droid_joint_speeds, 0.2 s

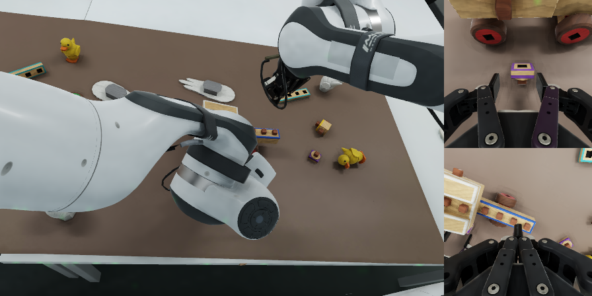R joints 12 -7 7 -124 1 120 -5, 492 -222 186, 4 2 -100, 41 -91 0, 0. L joints -64 19 -5 -120 62 138 -115, 358 -108 30, 61 3 -79, 3 -100 -1, 53. Camera 8 11 714, 52 -15 -84, -2 -99 16

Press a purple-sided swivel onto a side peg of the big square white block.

[0.00, 0.01, 0.00, 0.00, 0.00, 0.01, 0.00, 1.00, 0.00, 0.00, 0.00, 0.00, 0.00, 0.00, 0.00, 0.39]
